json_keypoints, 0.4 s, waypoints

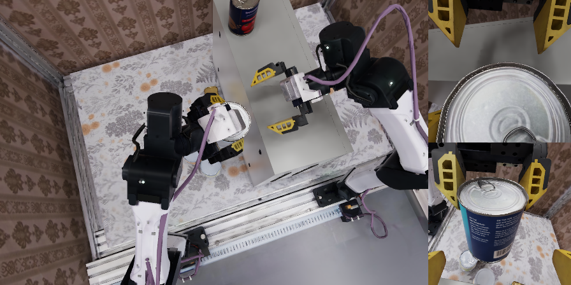R 255 -22 448, 3 93 -36, 95 8 29, 92. L 243 62 437, 20 -84 -50, -98 -12 -18, 85. Camera 76 153 1006, 23 -8 -97, -31 -95 0
{"right": {"points": [251.3, -133.3, 490.9, 201.5, -26.0, 431.3, 308.7, -17.0, 463.8]}, "left": {"points": [218.9, 163.2, 497.0, 191.6, 55.5, 427.7, 294.0, 68.3, 446.8]}}

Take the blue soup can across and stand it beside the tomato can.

{"right": {"points": [251.5, -133.3, 490.6, 201.4, -25.9, 430.9, 309.1, -16.9, 463.8]}, "left": {"points": [213.4, 163.3, 518.9, 207.9, 53.1, 462.0, 268.7, 58.7, 481.1]}}
